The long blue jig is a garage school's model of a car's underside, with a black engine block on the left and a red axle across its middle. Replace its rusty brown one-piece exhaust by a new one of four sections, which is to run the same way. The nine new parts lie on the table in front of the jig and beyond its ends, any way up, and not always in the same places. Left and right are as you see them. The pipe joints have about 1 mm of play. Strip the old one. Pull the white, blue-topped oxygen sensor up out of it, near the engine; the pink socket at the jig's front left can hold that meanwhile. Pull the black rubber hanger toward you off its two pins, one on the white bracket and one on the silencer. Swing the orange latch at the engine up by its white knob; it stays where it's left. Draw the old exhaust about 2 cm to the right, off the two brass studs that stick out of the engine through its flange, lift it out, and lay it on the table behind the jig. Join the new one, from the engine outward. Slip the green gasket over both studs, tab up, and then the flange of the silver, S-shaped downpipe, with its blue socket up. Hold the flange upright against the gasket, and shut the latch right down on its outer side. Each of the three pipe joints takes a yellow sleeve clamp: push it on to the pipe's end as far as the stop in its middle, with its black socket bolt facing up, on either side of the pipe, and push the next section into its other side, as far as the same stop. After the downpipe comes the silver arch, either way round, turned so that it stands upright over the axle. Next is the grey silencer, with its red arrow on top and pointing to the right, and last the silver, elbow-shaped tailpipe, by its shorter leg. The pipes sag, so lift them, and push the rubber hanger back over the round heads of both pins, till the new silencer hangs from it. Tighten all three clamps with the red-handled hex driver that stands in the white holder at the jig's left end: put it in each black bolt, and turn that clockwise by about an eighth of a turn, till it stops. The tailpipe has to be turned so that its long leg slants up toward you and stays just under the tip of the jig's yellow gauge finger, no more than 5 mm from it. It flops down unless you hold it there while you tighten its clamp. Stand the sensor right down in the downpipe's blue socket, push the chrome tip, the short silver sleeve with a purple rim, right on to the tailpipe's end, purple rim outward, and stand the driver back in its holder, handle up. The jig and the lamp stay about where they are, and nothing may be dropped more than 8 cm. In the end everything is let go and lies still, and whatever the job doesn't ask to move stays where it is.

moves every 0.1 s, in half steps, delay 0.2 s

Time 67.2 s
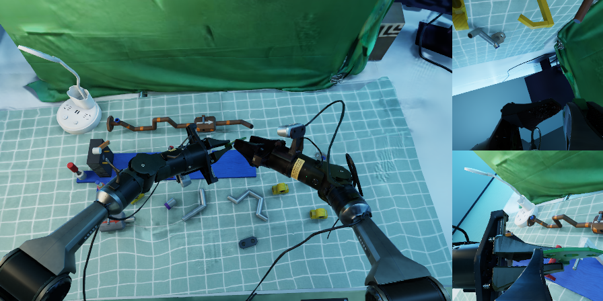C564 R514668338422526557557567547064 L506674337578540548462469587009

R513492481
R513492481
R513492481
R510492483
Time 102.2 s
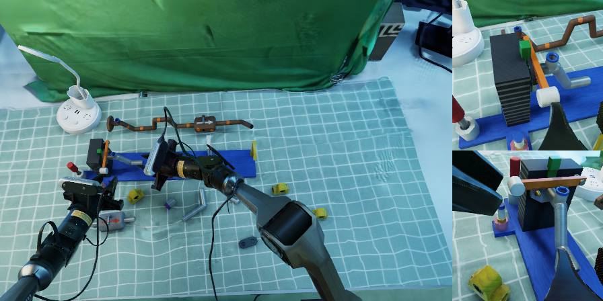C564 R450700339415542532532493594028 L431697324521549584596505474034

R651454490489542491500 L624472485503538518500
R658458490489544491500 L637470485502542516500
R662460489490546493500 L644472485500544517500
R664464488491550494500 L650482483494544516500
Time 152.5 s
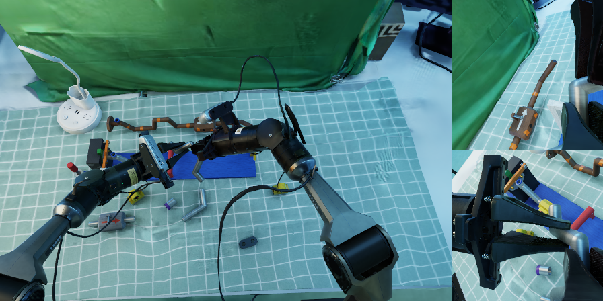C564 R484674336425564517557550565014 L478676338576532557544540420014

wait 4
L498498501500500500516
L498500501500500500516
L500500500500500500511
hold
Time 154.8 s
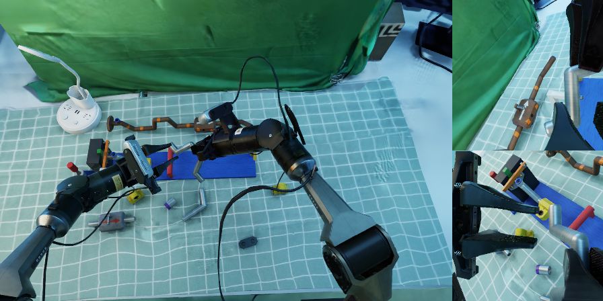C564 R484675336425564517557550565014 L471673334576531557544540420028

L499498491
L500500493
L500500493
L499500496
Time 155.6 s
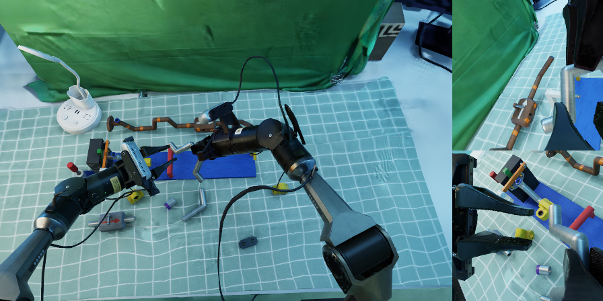C564 R484674336425564517557550565014 L471673333576531557544540420028

R496506501505494497490 L490514497498494501500
R491512504510490493490 L480530492497490502500
R480528510522478486490 L458564486495478506507
R473544514532468479490 L440590484494468509507
R466554517541460475490 L426608482491462511523
R464558521546458472490 L422612480491460511520
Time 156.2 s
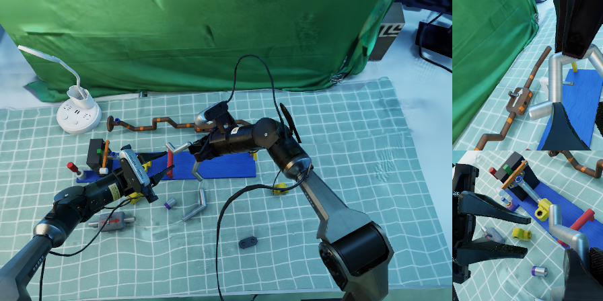C564 R481677337426566516553542574014 L466681329571535561550537422034

R463558524548456471490 L426602482492462513530
R461558525549454469490 L430596484494466512522
R461558525549454472490 L440586489493470510525
R461558525549454472490 L447578489493474510516
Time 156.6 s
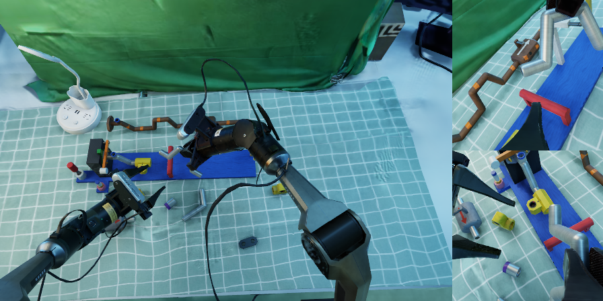C564 R474687340433573515536515592014 L454698325555542573563537432074

R466552524546458475490 L461560491495482506515
R469546525544462476490 L468548493496486505509
R475540520535470480490 L480532497498490504507
R480534517530476483490 L486522498500494503500
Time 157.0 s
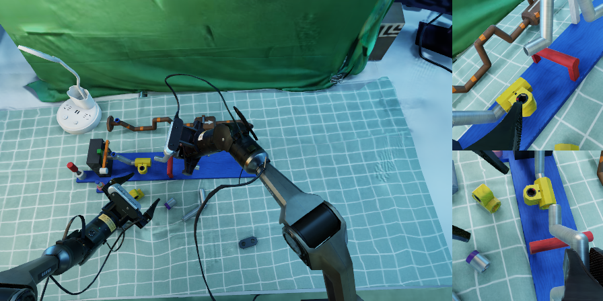C564 R468697343439578517512489599014 L447708322544547577569537438096

R487530512520484490490 L493514500
R491528511513490493490 L497512500
R494522509508496497490 L500510500
R497516507506498498490 L500510500
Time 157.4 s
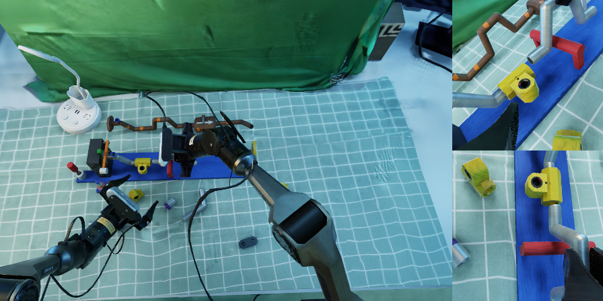C564 R465704344443580519500477597014 L446710322542546578571537440099

R499508506 L499510498
R501506504 L499510498
R503506500 L500508500
R503506500 L500504500
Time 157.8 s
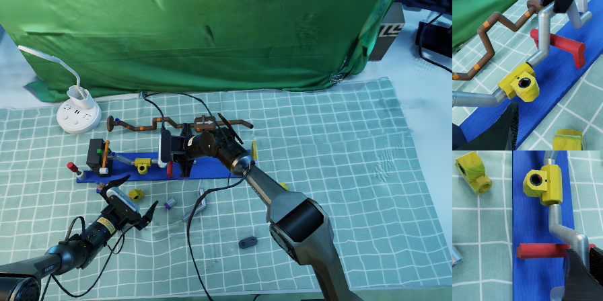C564 R464704345443579520500476597014 L446711322542547578571537440099

R503506500
R503506500
R503506500
R502506499
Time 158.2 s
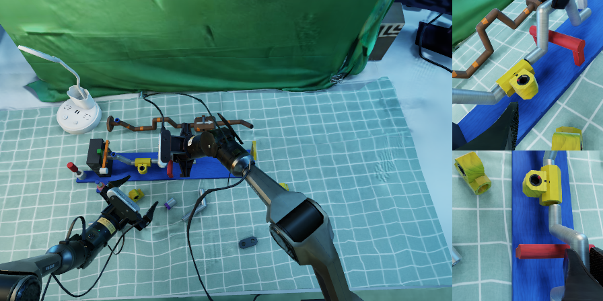C564 R464704345443579520500475597014 L445711322541547578571537440099

R502504499
hold
hold
hold
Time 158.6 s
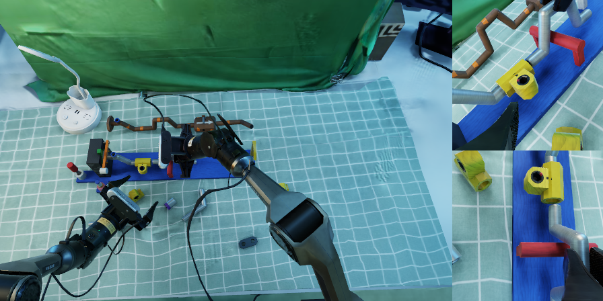C564 R465705345443580520500475597014 L445711322541547578571537440099

hold
R498498501
R497496500
R497496500497500500490
R494496499
R494496499
R498498497
R497498495
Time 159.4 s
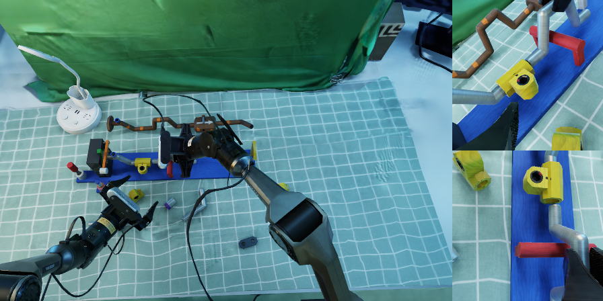C564 R464705346443580521499474597014 L445711322541547578571537440099

R497498495
R495498494
R495498494
R494498495
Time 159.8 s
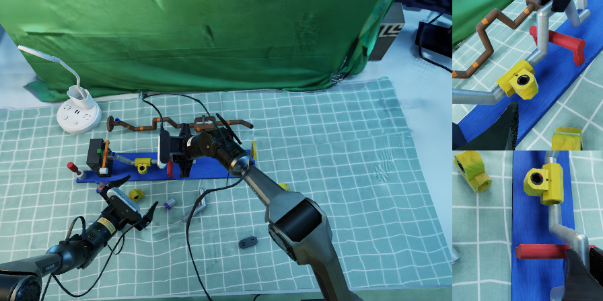C564 R464705345443580520499475597014 L445711322541547578571537440099

R495498496
R495498496
R495498496
R496498498
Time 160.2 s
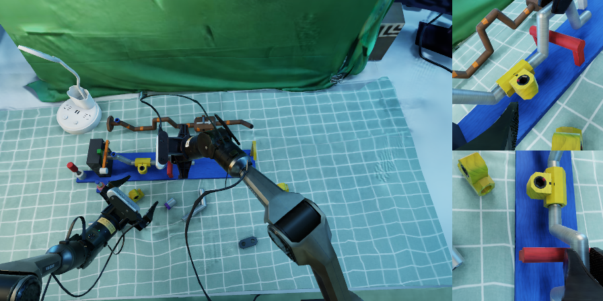C564 R463705344443580519499476597014 L445711322541547578571537440099

R496498498
hold
hold
hold
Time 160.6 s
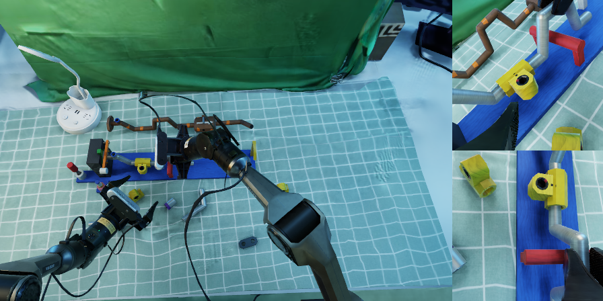C564 R463705344444580519499476597014 L445711322541547578571537440099

R497498500
R494498499
R492500499
R492500499
R492500499
R492498499499500496490
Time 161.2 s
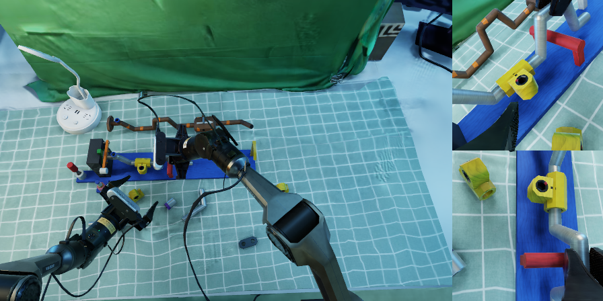C564 R461704344443580520499475597014 L445711322541547578571537440099

R490498500
R489498498
R492498499499500496490
R492498499
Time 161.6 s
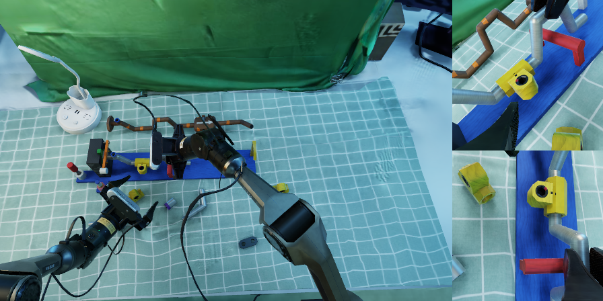C564 R460704344445581520499475597014 L445711322541547578571537440099

R492498499498500494490
R492498499
R492500499499500496490
R494500499
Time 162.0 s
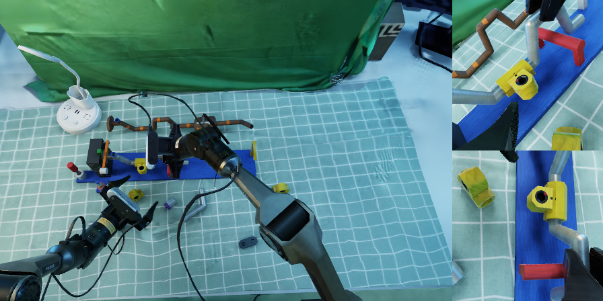C564 R458704344447582519498476597014 L445711322541547578571537440099

R494500499
hold
hold
hold
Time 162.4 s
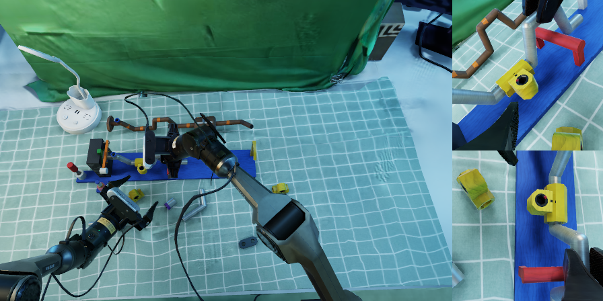C564 R457704344448583520498476597014 L445711322541547578571537440099

hold
R501498502 L493494490500496503500
R503496505 L487490482500494507500
R503496505502500499507 L464478464501486514500
R503498505 L449470450501478519500
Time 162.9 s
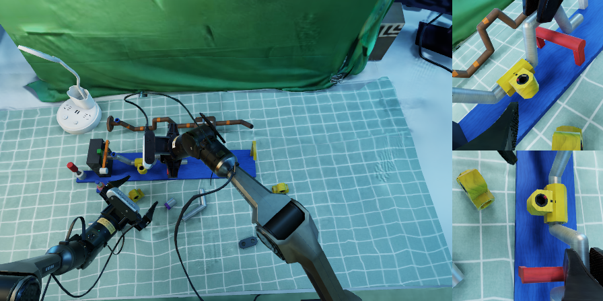C564 R457704344448583519497476597014 L444711321540547579572538441099

R502498503501500502515 L427464446497468520500
R502498503501500502515 L412462450493458517500
R508492501500500500509 L398462465484450509500
R513486501 L393466478478444501500
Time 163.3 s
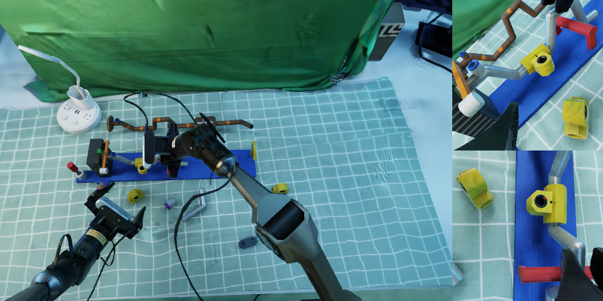C564 R457704344448583520497476597028 L434704314521550584576546454099

R521472495 L396472503469444488485
R529458486 L400474522464446481485
R535452480505492494500 L410480540463452472475
R537454476512486486500 L421488547462460468482
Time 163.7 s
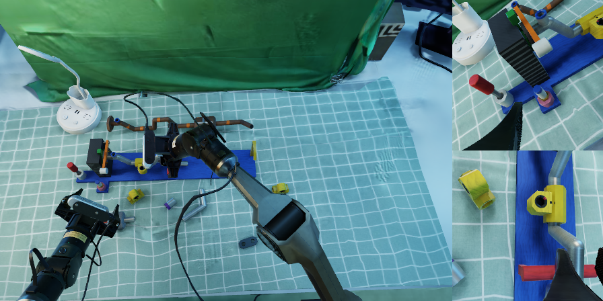C564 R458701343448583520497475597028 L416698314496561579588539474085

R540468474521474475500 L437496553469470463479
R539482472529464465500 L450502553473478463487
R537496473534456458500 L460500551481486470486
R536506474536454457500 L469500547485490472491
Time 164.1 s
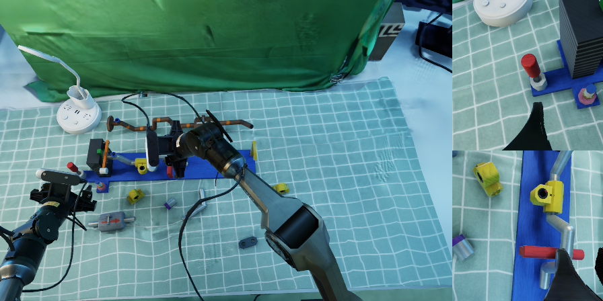C564 R464694340453586523485467593028 L403697323493575565598519490056

R536514482537452456500 L478502538488494477491
R536516489537452456500 L483502532492498481495
R534520500540452456500 L490500524494500485495
R532524507541452458500 L495500521495500489500
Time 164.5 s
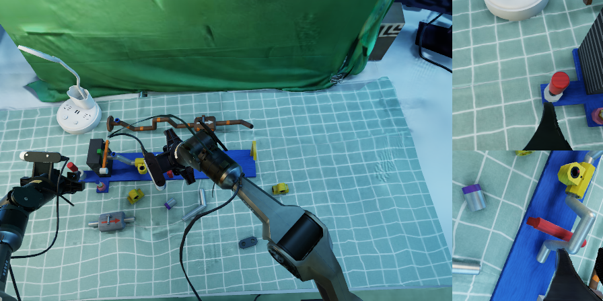C564 R469696336468590528452459578028 L397698330499580560600505495044

R529530513542452460493 L499498516497502492500
R527536517542452460493 L500498510498502494500
R526544523541452461488 L503498505
R525550529540452459492 L504498502
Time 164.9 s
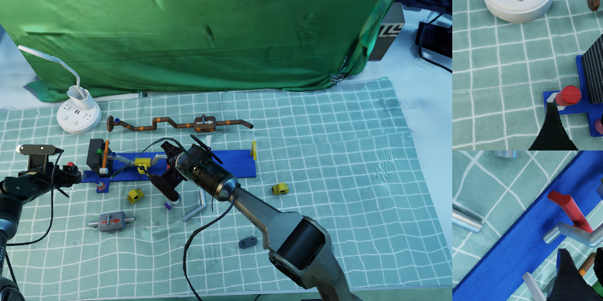C564 R473702337479589540425459552022 L395698333502581559600501495041

R525552531538452460490 L506498501
R522556534536454462493 L506498501
R519560530533460467495 L506498501
R518560529528466470500 L504498499
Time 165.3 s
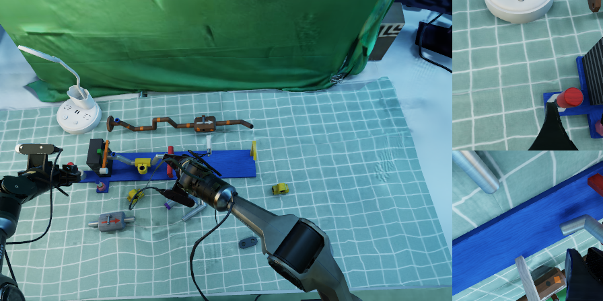C564 R477709341485583554408469523007 L396698333503581558600500495041

R515550524520474476495
R511540519513482483500
R509530513507488490500
R507524507504492492500
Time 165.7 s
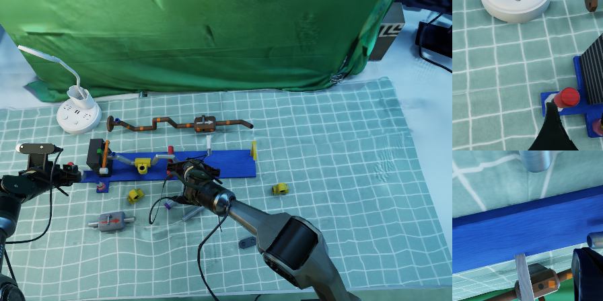C564 R479717345487577562402481504000 L396698333504581558600499494041

R509518506502496496500
R510516503
R511514502
R511514502
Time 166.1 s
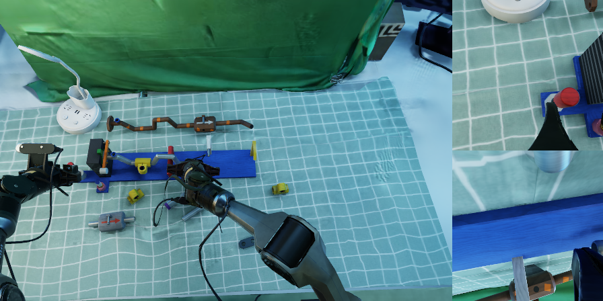C564 R479718346486576563402482500000 L396698333504581558600499494041

R511514502
R511510502
R508508501
R504504502
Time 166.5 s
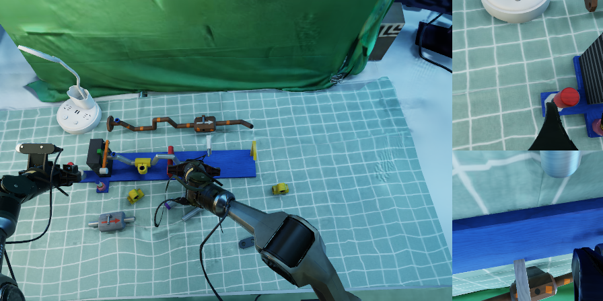C564 R480719346486576563402483500000 L396698333504581558600499494041

hold
hold
hold
hold
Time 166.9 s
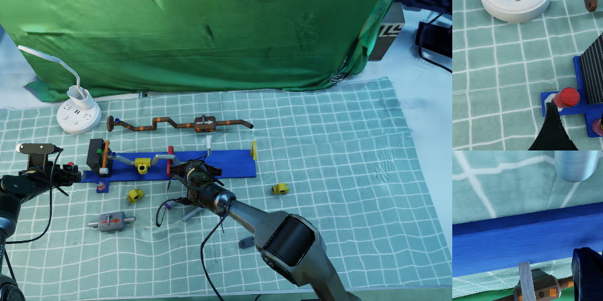C564 R480720346487577563401483500000 L396698333504581558600499494041

L499504506
L500512510
L499520516
L497522520
L497520520
L497514517
L499512516
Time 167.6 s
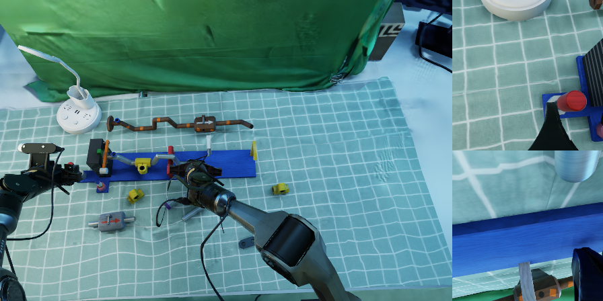C564 R480720346487577563401483500000 L396701335504582557600499495041

L500512517
L502514516
L502510513
L501508512
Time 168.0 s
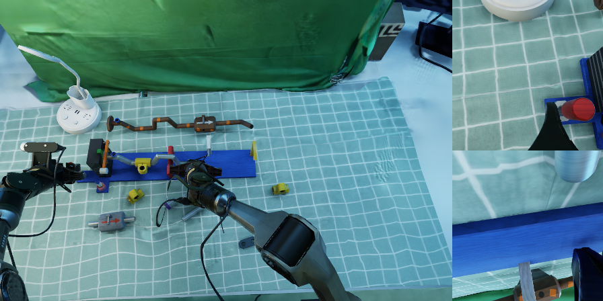C564 R480720346487577563401483500000 L395703337504582558600499495041

L501508512
L501506509502500499486
L500504507502500499486
L501502504501500502493
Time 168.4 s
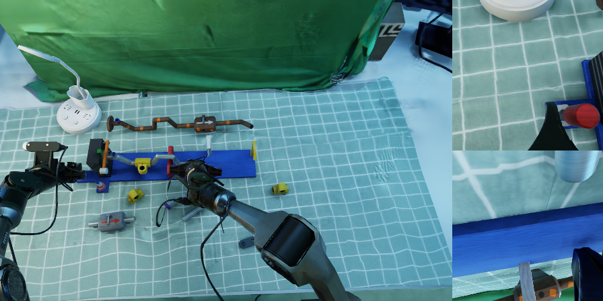C564 R480720346487577563401483500000 L396704338504582558600498495034

L500502503
L498502504
hold
L500502503501500502495
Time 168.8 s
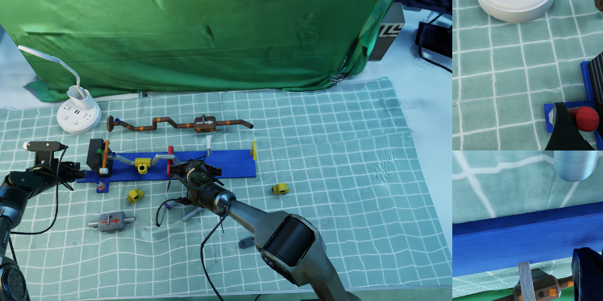C564 R480720346487576563401483500000 L396704338505581558600498495028

L501502502500500500495
hold
hold
hold
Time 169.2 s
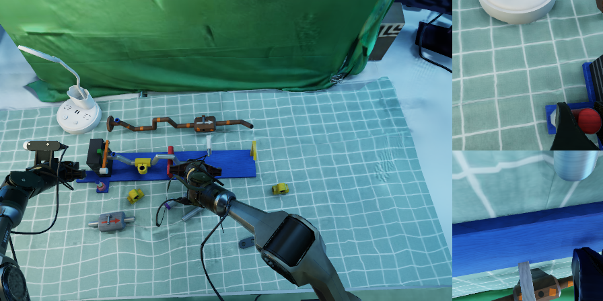C564 R480720346487576563401483500000 L396705338504581558600499495024

hold
L500500500500500500484
L500500500500500500484
L500500500500500500491
L500500500500500500491
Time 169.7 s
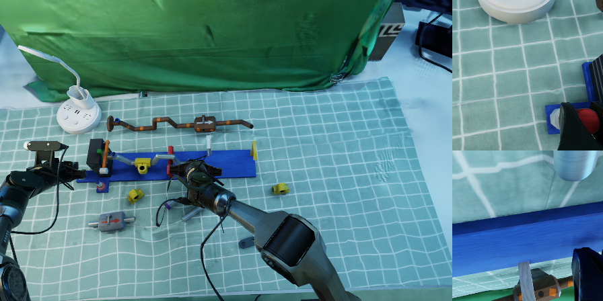C564 R480720346487576563401483500000 L396705338504581558600499495017

L500500500500500500491
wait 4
R497498500 L500496500
R494498499 L500494500
R490498497 L500486500
R488500497 L500478500
R485500493 L500466497
R485500493 L500458497
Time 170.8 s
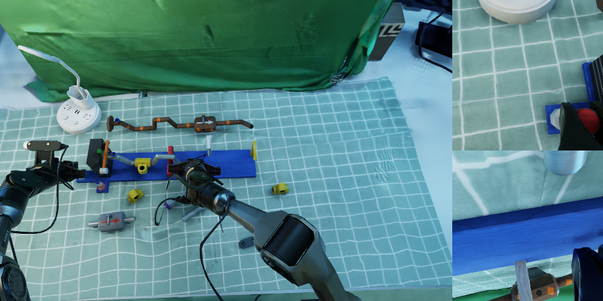C564 R479719347486576563402481500000 L395704338504582558600499495017

R485500493 L508454487
R487500492 L514456478500498500490
R484500492 L531462461497496500490
R483500490 L546466447493494497490
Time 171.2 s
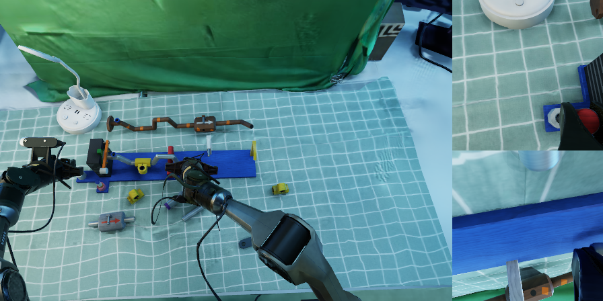C564 R477719348487576563402482501000 L396699338504581558600499495017

R482500488 L557472439492494499490
R481498487 L563474437492494499490
R481498487 L556478448494496499490
R481500487 L562480456494496499490
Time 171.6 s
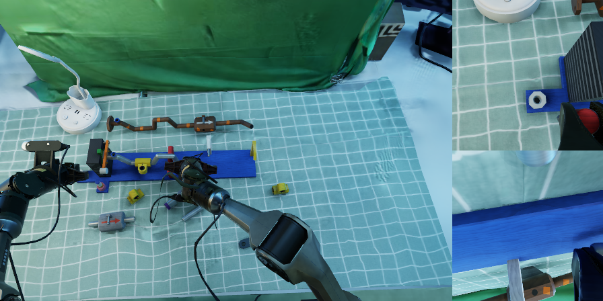C564 R477719348489576564401483503000 L405693330502583555600499498017

R481500487 L569480463494496502490
R481498487 L573478465494496502490
R482498488 L574482479496494505490
R481498491 L573484495497492507490
